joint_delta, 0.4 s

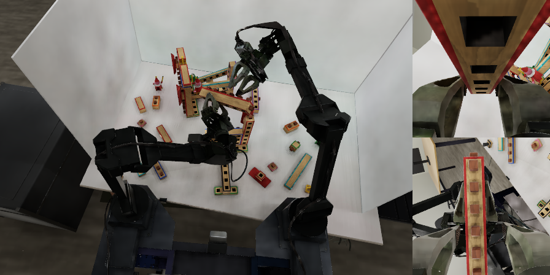R joints 14 26 -32 57 117 0, 341 -30 386, -60 61 -51, 18 -52 -83, 55. L joints -69 5 32 95 87 109, 327 44 350, 96 27 4, 17 -50 -85, 32. Camera -197 31 996, 50 3 -87, 7 -100 1

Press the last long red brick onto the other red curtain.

R473448503481492518501 L510490478436487534468
